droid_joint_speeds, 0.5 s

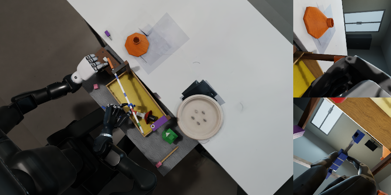R joints -62 -19 98 -17 -124 -15 60, 418 30 92, 100 -9 1, 7 79 -61, 16, tips -7 88 178, -15 127 187, -23 87 125, -40 84 125, -57 84 116. L joints -11 25 -18 2 72 9 43, 456 228 145, 91 -35 -22, 20 -11 97, 0, tips 21 106 167, 22 136 171, 26 104 118, 46 107 114, 62 108 107. Camera 437 -63 1102, 6 8 -100, 80 -61 0

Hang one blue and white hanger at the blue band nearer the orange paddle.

[-0.18, 0.28, 0.03, 0.35, 0.19, 0.08, -0.10, 1.00, 0.000, 0.000, 0.000, 0.000, 0.000, 0.000, 0.000, 0.000, 0.000, 0.000, 0.000, 0.000, 0.000, 0.000, 0.000, 0.00, 0.00, 0.00, 0.00, 0.00, 0.00, -0.01, 1.00, 0.000, 0.000, 0.000, 0.000, 0.000, 0.000, 0.000, 0.000, 0.000, 0.000, 0.000, 0.000, 0.000, 0.000, 0.000]
